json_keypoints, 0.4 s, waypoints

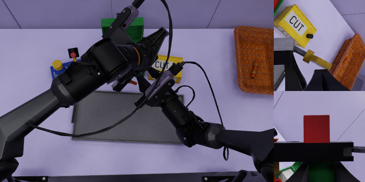R 327 -43 242, 81 59 -5, 50 -63 59, 26. L 321 -66 318, 46 -41 -79, 47 -64 61, 0. Camera -4 -6 855, 39 -4 -92, -1 -100 4
{"right": {"points": [230.4, -113.8, 247.6, 315.9, -28.7, 228.5, 338.7, -57.8, 255.8]}, "left": {"points": [266.2, -16.2, 412.4, 326.2, -72.0, 324.1, 316.8, -59.2, 311.9]}}

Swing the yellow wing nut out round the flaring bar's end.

{"right": {"points": [230.3, -113.6, 247.6, 322.1, -36.5, 236.0, 332.3, -49.6, 248.3]}, "left": {"points": [249.1, 19.4, 427.3, 309.7, -35.2, 338.7, 300.0, -22.6, 326.6]}}
